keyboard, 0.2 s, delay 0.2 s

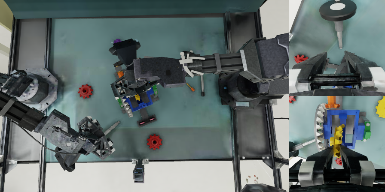R -24 590 121, -11 99 -1, 92 11 36, 13. L -144 680 -40, 12 99 5, -62 4 78, 38. Camera 797, 2 99 16, 100 -2 0

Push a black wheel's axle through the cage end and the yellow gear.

R> x13 L> a6 f6 s3 k1 q1 j1
